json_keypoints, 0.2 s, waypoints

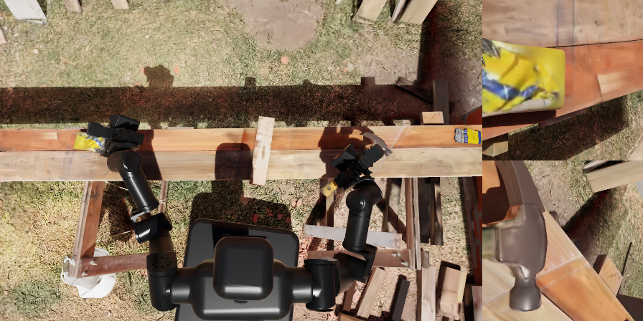R 458 -501 78, 51 -59 -62, -76 -65 0, 22. L 512 547 71, 11 70 -70, 99 -15 0, 105. Camera 149 5 1471, 20 0 -98, 0 -100 0
{"right": {"points": [397.1, -430.6, 152.6, 474.1, -487.9, 77.5, 442.7, -515.1, 77.6]}, "left": {"points": [498.8, 463.1, 155.4, 573.5, 537.6, 70.9, 450.4, 556.9, 70.9]}}

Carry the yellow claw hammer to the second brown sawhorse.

{"right": {"points": [399.0, -495.6, 157.7, 460.0, -567.2, 82.6, 443.1, -578.6, 82.4]}, "left": {"points": [498.5, 462.9, 155.4, 573.2, 537.4, 70.8, 450.1, 556.6, 70.9]}}
